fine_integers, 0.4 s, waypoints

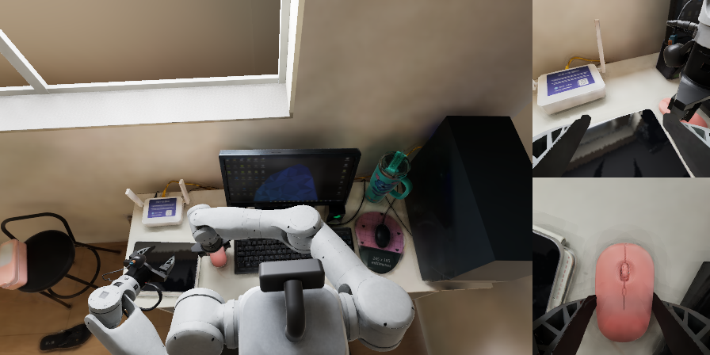R 276 227 18, -8 -2 -100, 29 -96 0, 58. L 254 392 141, 74 -33 -58, -39 -92 4, 82. Camera -48 47 1176, 48 -2 -88, -5 -100 -1
27648,22712,1781,30943,4548,-1340,5835,25377,39171,14099,25717,-4919,13120,8220

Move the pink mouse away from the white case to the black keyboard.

25709,22163,4423,30498,6412,-1338,4603,27223,43088,13051,25237,-9646,11538,7295
